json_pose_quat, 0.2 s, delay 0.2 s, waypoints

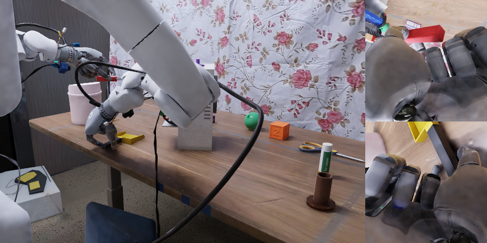R 344 179 14, 61 20 -76, 23 -97 -7, 41, tips -60 -143 231, -59 -194 231, -25 -142 131, -7 -151 124, 12 -154 121. L 450 281 214, 37 -49 -79, 81 58 2, 14, tips -51 153 224, -51 176 225, -20 145 129, -1 149 123, 18 154 119. Camera -250 -674 394, 72 63 -28, 66 -75 0
{"right": {"position": [0.344, 0.179, 0.014], "rotation": [0.074, -0.934, -0.098, -0.336], "gripper": 0.041, "thumb": [-0.060, -0.143, 0.231], "index": [-0.059, -0.194, 0.231], "middle": [-0.025, -0.142, 0.131], "ring": [-0.007, -0.151, 0.124], "little": [0.012, -0.154, 0.121]}, "left": {"position": [0.450, 0.281, 0.214], "rotation": [0.295, 0.434, 0.840, -0.139], "gripper": 0.014, "thumb": [-0.051, 0.153, 0.224], "index": [-0.051, 0.176, 0.225], "middle": [-0.020, 0.145, 0.129], "ring": [-0.001, 0.149, 0.123], "little": [0.018, 0.154, 0.119]}}

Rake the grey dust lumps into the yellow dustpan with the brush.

{"right": {"position": [0.344, 0.178, 0.011], "rotation": [0.070, -0.934, -0.100, -0.334], "gripper": 0.000, "thumb": [-0.054, -0.155, 0.227], "index": [-0.053, -0.178, 0.227]}, "left": {"position": [0.450, 0.280, 0.215], "rotation": [0.295, 0.434, 0.840, -0.138], "gripper": 0.000}}
